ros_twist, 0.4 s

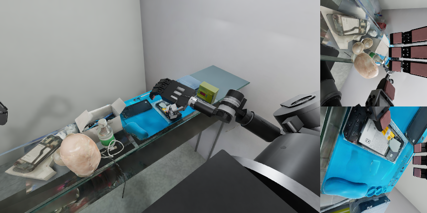R 587 -428 35, 40 71 -58, 87 -49 0, 100, tips -31 88 164, 22 193 214, 18 219 189, 19 239 159. L 588 174 282, -59 -78 19, -74 62 26, 40, tips -21 -99 156, -32 -139 155, -37 -159 131, -36 -177 103. Base. Head -36 41. Camera 96 -37 595, 61 -43 -66, -58 -82 0

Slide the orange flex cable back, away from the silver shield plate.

right_twist: {linear: {x: -0.008, y: -0.003, z: 0.000}, angular: {x: 0.01, y: 0.00, z: 0.00}}
right_gripper: {position: 0.100}
right_thumb: {thumb_x: 0.000, thumb_y: 0.000, thumb_z: 0.000}
right_index: {index_x: 0.000, index_y: 0.000, index_z: 0.000}
right_middle: {middle_x: 0.000, middle_y: 0.000, middle_z: 0.000}
right_ring: {ring_x: 0.000, ring_y: 0.000, ring_z: 0.000}
left_twist: {linear: {x: 0.000, y: 0.000, z: 0.000}, angular: {x: 0.00, y: 0.00, z: 0.00}}
left_gripper: {position: 0.039}
left_thumb: {thumb_x: 0.000, thumb_y: 0.000, thumb_z: 0.000}
left_index: {index_x: 0.000, index_y: 0.000, index_z: 0.000}
left_middle: {middle_x: 0.000, middle_y: 0.000, middle_z: 0.000}
left_ring: {ring_x: 0.000, ring_y: 0.000, ring_z: 0.000}
cmd_vel: {linear: {x: 0.000, y: 0.000}, angular: {z: 0.000}}
head: {pan: 0.00, tilt: 0.00}
